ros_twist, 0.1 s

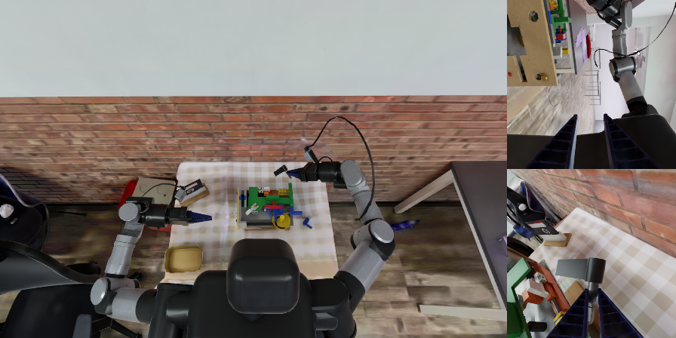R 535 -170 242, 31 81 -50, 71 -55 -45, 12. L 300 164 328, 4 -99 -11, -4 -11 99, 30. Camera 25 -4 1296, 45 0 -89, -1 -100 0

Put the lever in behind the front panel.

right_twist: {linear: {x: -0.023, y: 0.027, z: 0.052}, angular: {x: -0.02, y: 0.06, z: 0.10}}
right_gripper: {position: 0.000}
left_twist: {linear: {x: 0.000, y: 0.000, z: 0.000}, angular: {x: 0.00, y: 0.00, z: 0.00}}
left_gripper: {position: 0.029}
